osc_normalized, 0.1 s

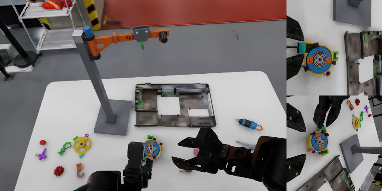R 386 -85 126, 37 64 -67, 87 -50 -1, 51. L 380 46 46, 61 -7 -79, -11 -99 1, 31. Camera 144 -2 845, 56 5 -82, 1 -100 -5

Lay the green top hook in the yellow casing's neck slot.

[0.000, 0.000, 0.000, 0.000, 0.000, 0.000, -0.06, 0.002, 0.002, 0.016, 0.000, 0.000, 0.000, 0.33]
